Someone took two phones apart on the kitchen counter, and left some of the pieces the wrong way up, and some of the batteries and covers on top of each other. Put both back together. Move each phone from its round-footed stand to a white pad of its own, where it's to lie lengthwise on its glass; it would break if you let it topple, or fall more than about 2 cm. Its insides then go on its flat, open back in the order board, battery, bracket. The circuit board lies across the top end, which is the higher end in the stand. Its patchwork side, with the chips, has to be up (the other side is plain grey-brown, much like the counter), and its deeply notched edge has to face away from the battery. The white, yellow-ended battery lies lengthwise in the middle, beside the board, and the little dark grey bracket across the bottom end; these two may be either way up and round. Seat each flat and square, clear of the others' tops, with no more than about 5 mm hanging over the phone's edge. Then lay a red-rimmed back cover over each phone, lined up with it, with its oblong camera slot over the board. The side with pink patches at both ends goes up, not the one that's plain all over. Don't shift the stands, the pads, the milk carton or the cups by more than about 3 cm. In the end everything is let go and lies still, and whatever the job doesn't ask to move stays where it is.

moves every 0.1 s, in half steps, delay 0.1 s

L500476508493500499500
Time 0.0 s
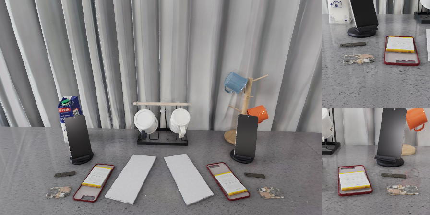C523 R570586289502497600600501498100 L427595296502512599600499498100

L499452516486500498500
L496414537477498498500
L492372556479494497500
L489362580481490497500
L489370595481488497500
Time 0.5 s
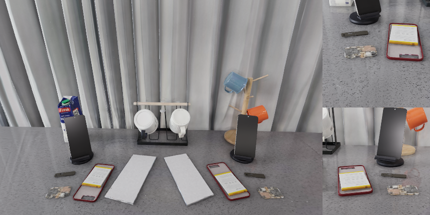C523 R570586289502497600600501498100 L427587302500530595600499500100

L489394595486486498500
L491410590490486499500
L492420582496486499500
L494434557500488500500
L495438558503488500500
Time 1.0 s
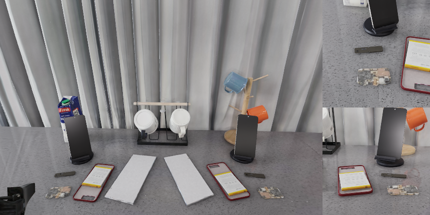C523 R570586289502497600600501498100 L424574320492544590600500509100

L494438568501488501500
L494430581501486501500
L494438560504490501500
L494442557506488503500
L494440565507486504500
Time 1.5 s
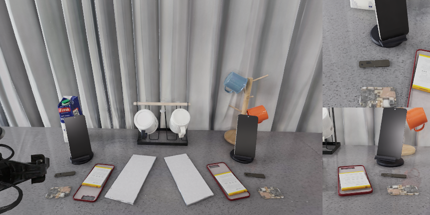C523 R570586289502497600600501498100 L424571334485550586599501516100

L493438578507484504500
L492440556510486504500
L492442556510486504500
L491442563512484505500
L492440574512480505500
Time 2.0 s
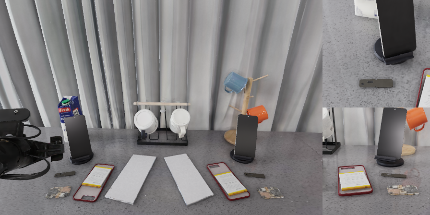C523 R570586289502497600600501498100 L424571349479552583597504523100

L491440551514484505500
L491438551516482506500
L491438557519482506500
L492436568519480506500
L488432546519482506500
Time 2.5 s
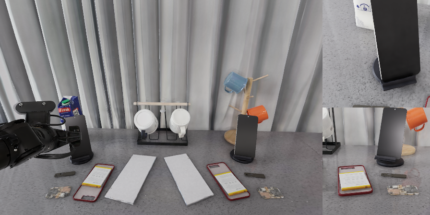C523 R570586289502497600600501498100 L426574366472551581595506530100

L488432543520480508500
L489432550523478508500
L490432561524476509500
L488424540523480508500
L485422537526480507500
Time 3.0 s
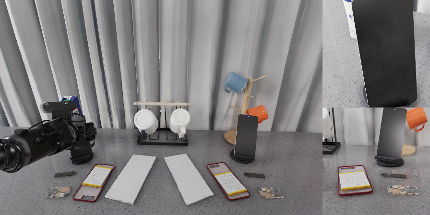C523 R570586289502497600600501498100 L428580381465550579593508536100

L485420543529478507500
L484418547530476509500
L481412529530480509500
L475404521529482507500
L468394514529482507500
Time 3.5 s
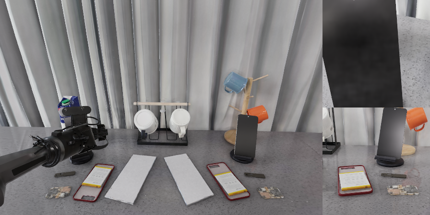C523 R570586289502497600600501498100 L431588394461546579591508540100

L467388513529482507500
L464386507529482507500
L462380500527482506500
L460376496527482506500
L457372493527482506500
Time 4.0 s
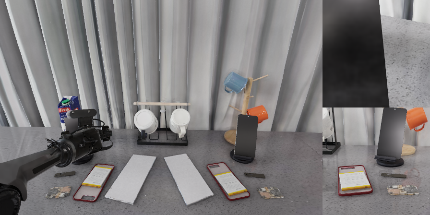C523 R570586289502497600600501498100 L432593401460545580591508541100

L456372492527482506500
L454370491526482507500
L454370491526484507500
L457366485526484507500
L461364480524484506500
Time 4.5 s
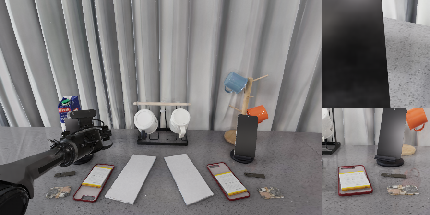C523 R570586289502497600600501498100 L430595404458544580590508543100

L465362479524486506500
L468360479526486507500
L468362476524486506500
L468362476526486505500
L469376474523486505500
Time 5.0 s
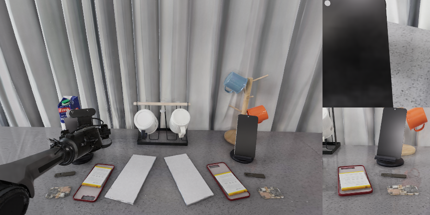C523 R570586289502497600600501498100 L429592404457542580590508544100

L475400477519488503500
L482436484511492502500
L493470490506496500500
L498494496
hold
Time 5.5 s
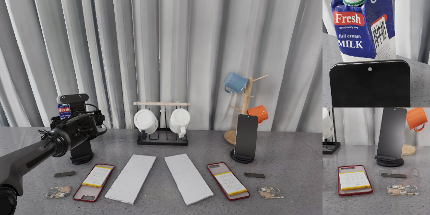C523 R570586289502497600600501498100 L425577402452534581587506549100

hold
hold
hold
hold
hold
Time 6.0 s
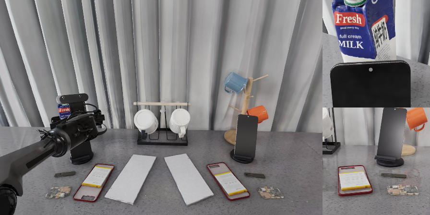C523 R570586289502497600600501498100 L425577402452534581587505549100

hold
hold
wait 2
L496512504500500500492
L492524509500498500492
L485542516
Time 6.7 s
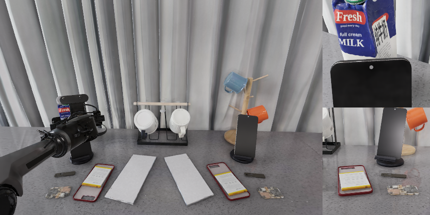C523 R570586289502497600600501498100 L425578402452534581587505549095

L481558521499496501500
L480570525
L481570526496496502500
L483554525
L484538521
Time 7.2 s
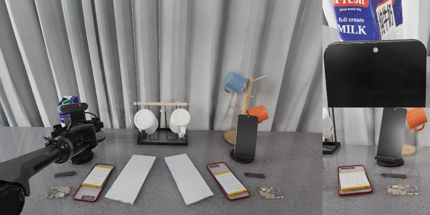C523 R570586289502497600600501498100 L422587405451534580586506551093

L487518518
L489506515
L492502509
L495502506
L497504503
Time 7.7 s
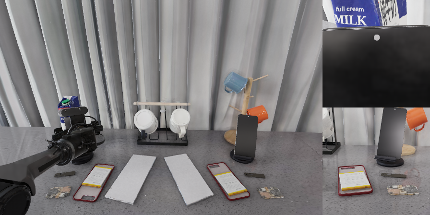C523 R570586289502497600600501498100 L420591408450534580586506551093

L497504503
L497504503500498500468
L497504503500498500468
L496502502500498500482
L497502500500498500489
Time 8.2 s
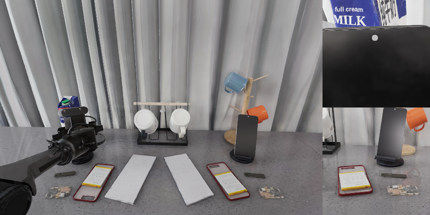C523 R570586289502497600600501498100 L420591408450534580586506551073

L497502500500498500489
L496502499500498500489
L497488497
L498476496
L501456490
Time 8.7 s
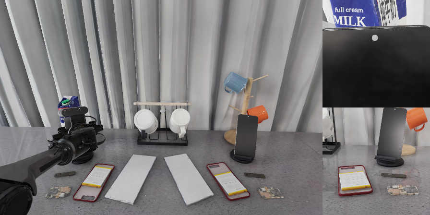C523 R570586289502497600600501498100 L420591408450534580586505552073

L506438484
L513426474
L520414467
L525422466
L528438469504504498490
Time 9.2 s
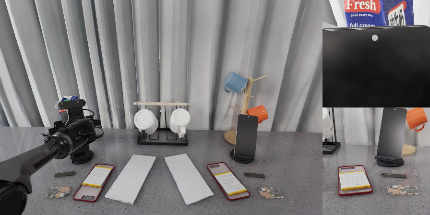C523 R570586289502497600600501498100 L420583405448535578584507554073

L523458481503506500490
L516478488
L513488495
L513492498
L513490498
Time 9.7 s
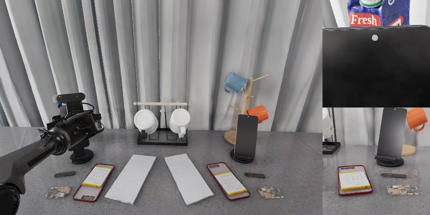C523 R570586289502497600600501498100 L421577402448534578584506554073

L513488498
L511490500
L508492500
L506496500
L504498501
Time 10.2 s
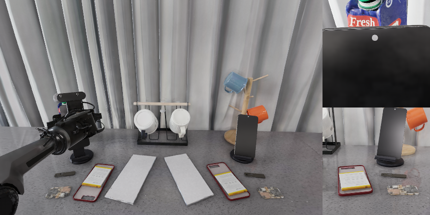C523 R570586289502497600600501498100 L422576402448534579585506553073

hold
hold
hold
hold
hold
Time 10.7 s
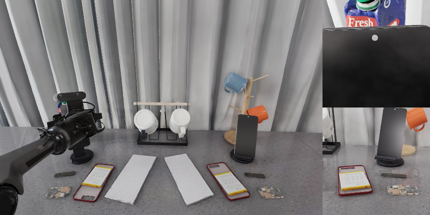C523 R570586289502497600600501498100 L423576402449534579585506552073

hold
R499498504495500506500 L508504494498500490490
R497494506488498513500 L519508488493502480490
R492488512481498523500 L535508480492506468490
R489474515479496532500 L544508475488510459490
R484454518479496538500 L555502472488512457490
R480448522478496539500 L562500470488516454490
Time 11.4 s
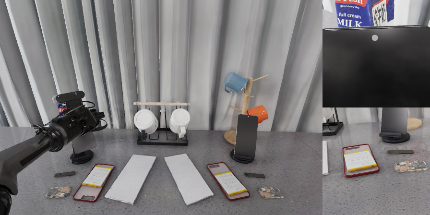C523 R569589291500513599599513499100 L428578398458547578586494550073

R474450525476496541500 L571500473491518454490
R471450528476494541500 L574498473491518454490
R466450531476494541500 L575502474489518452490
R462450533476494541500 L577510473488518451490
R458450534476492541500 L575510474488518451490
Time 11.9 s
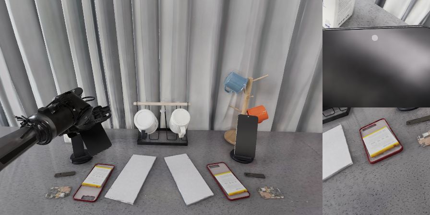C523 R565585297491534594592538495100 L441577391482563575585471545073

R455450537478492542500 L575508477489518450490
R448448539478490542500 L575504477491518448490
R448448542478490542500 L575500477492518447490
R444446543476488541500 L575498477492516447490
R441446544478488539500 L574496478491516445490
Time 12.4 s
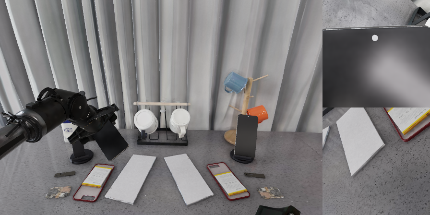C523 R556581305475549584578561488100 L456578383511572569577450540073

R435446544479486541500 L577498478489516444490
R433446544479486543500 L578502477489514444490
R428444543479484546500 L580500478489514441490
R425440543478484548500 L578496480489512441490
R423438543478482548500 L573486483492510438490
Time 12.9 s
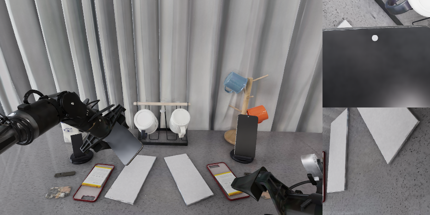C523 R547578317458556571561576477100 L469579375539572558564434539073

R420434543479480549500 L570480486490506437490
R418430542481478550500 L570480486489506435490
R415428539482478552500 L572480484487506437490
R417424538484478553500 L574484481485508437490
R418420536485476554500 L576486480482508437490
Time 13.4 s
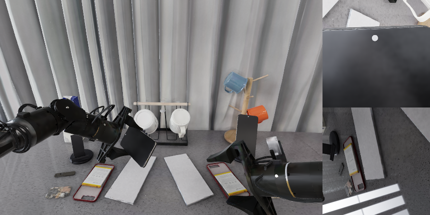C523 R537576331439555557540584463100 L483579368565560547545420540073

R419414535487474556500 L574482478482508434490
R421410533488474557500 L574482478480508433490
R421406527491474557500 L567478483480506436490
R426404522495474555500 L556476486480504441490
R438404506501476547500 L541482494482502451490
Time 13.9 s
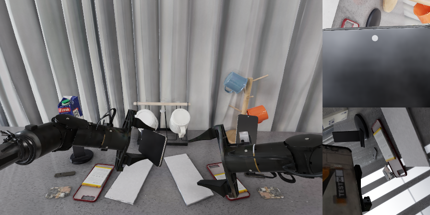C523 R526577346423544546518584449100 L494576363582541539523413543073

R443402494507476539500 L530486500483500460490
R444400484510478534500 L524488503486500465490
R447398478513478531500 L521490503486500468490
R451398474514478529500 L519490503485500470490
R458398472515480528500 L517492502483500471490
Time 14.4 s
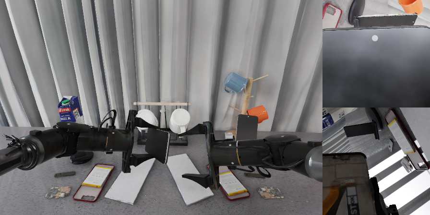C523 R520579353417537542508582444100 L497575362586532539514411544073

R465396468515480525500 L516492504485500472490
R465394465517480523500 L516492504486500474490
R463394463518482522500 L516492504488500475490
R462394465518482522500 L516492504486500477490
R463396466518482522500 L513490504488500478490
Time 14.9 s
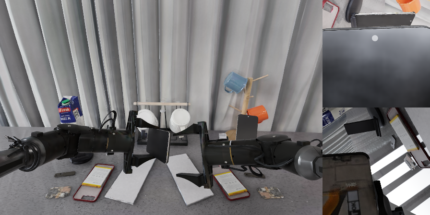C523 R516580354416536540507582443100 L498575362587530538511412546073

R470394467518484522500 L509486502491500481490
R474394466518484522500 L506482503494498483490
R477392463518484522500 L501482501497498489490
R477390463521484522500 L501488501498498493490
R479390461521484522500 L500494500
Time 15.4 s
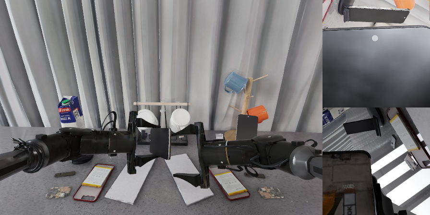C523 R515580355416536540507581442100 L499575363589525537504413550073

R479392461519484520500 L500496500
R481404461516482518500
R483430463513482512500
R486462471506486508500
R492486482502492504500
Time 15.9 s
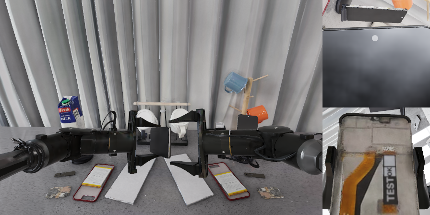C523 R512568352411526539503586449100 L499574363589524538502414550073

R497498492
hold
hold
hold
hold
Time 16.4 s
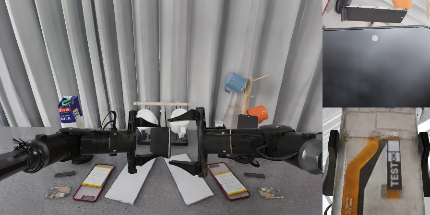C523 R512567351410524537503586450100 L499574363589524538502414550073

R488506508
R478508515501500501500
R477510519
R478512524
R480510522
R484508523
R487508520
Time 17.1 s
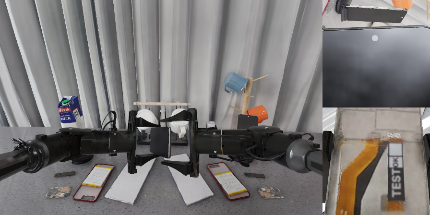C523 R507568352409523535503587451100 L499574363589524538502414550073

R487508520500502500500
R491506516
R492506514
R491504513
R493504513
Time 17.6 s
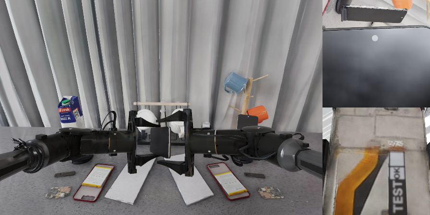C523 R504569354409523535503587450100 L499574363589524538502414550073

R498502511
R500502511
R500502508
R500502508
R500502508
R500502508
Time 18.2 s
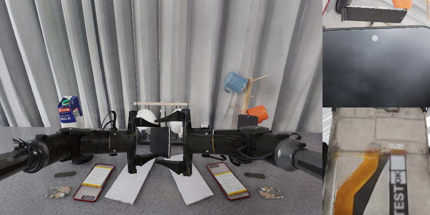C523 R503569355409523535503587450100 L499574363589524538502414550073

R500500506
hold
hold
hold
hold
R500500500500500500461
